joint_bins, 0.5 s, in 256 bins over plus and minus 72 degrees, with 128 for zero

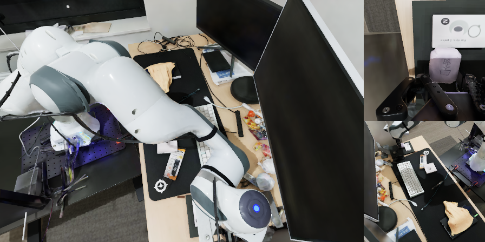R joints -45 50 -15 -81 13 129 -44, 388 -611 35, -4 0 -100, 35 94 -1, 49. Camera 260 -569 766, 21 46 -86, 90 -43 -1

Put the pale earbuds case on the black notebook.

128 128 128 127 129 129 128 25
